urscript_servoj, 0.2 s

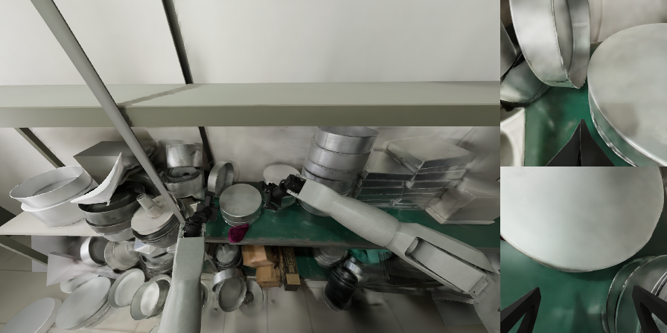R joints -51 -37 65 90 -18 -41 40, 650 -19 137, 28 52 -81, 96 -23 18, 88. L joints -1 3 7 -107 -18 39 27, 631 260 125, 87 -13 -47, -22 -96 -14, 0. Torso joints -310. Base. Camera 153 62 730, 80 0 -60, -1 -100 -1
servoj([-0.8985, -0.6526, 1.1382, 1.5784, -0.3187, -0.7178, 0.7031]) # right
rq_move(6) # right
servoj([-0.0170, 0.0485, 0.1236, -1.8690, -0.3172, 0.6873, 0.4751]) # left
rq_move(255) # left
set_torso([-0.310])
set_base([0.000, 0.000, 0.0000])

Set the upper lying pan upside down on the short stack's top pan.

servoj([-0.8949, -0.6422, 1.1465, 1.5398, -0.3157, -0.6905, 0.6864]) # right
rq_move(2) # right
servoj([-0.0044, 0.0466, 0.1221, -1.8195, -0.3172, 0.6492, 0.4634]) # left
set_base([0.000, 0.000, 0.0002])
